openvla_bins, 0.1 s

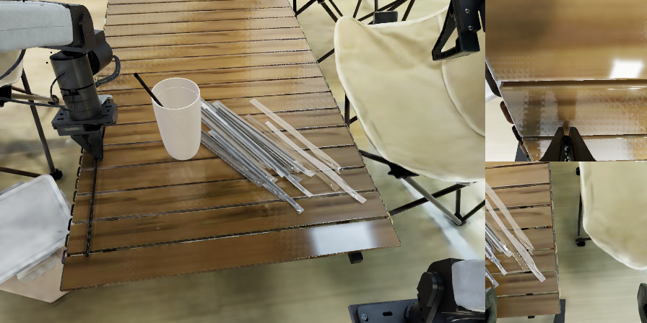R 305 -146 446, -10 18 98, 99 -4 11, 98. L -282 -16 665, 1 83 56, 99 -10 13, 5. Camera 551, 5 -60 -80

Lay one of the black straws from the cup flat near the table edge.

128 128 128 128 128 128 255 128 128 128 129 128 128 9
